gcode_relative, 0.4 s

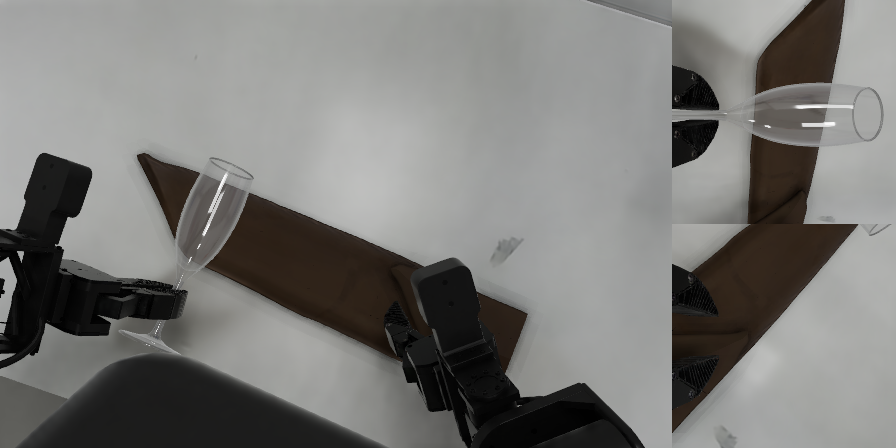R 235 -61 76, 39 32 -86, 62 -79 -1, 35. L 159 199 94, 21 -50 -84, -7 -86 50, 8. Camera 144 4 966, 17 6 -98, 31 -95 0

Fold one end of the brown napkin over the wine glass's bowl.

T1 G91 G1 X0.0 Y0.9 Z-23.4 A-0.6 B-0.1 C0.5 S35.1
T2 G91 G1 X0.0 Y0.0 Z0.0 A0.0 B0.0 C0.0 S0.0
